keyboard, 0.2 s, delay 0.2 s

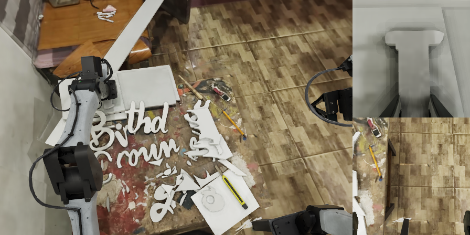R 385 481 270, -12 87 47, 97 0 24, 98. L -268 751 468, -8 86 50, 99 -1 16, 27. Camera 803, 0 90 43, 100 0 0

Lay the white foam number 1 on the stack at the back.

L> f1 x7
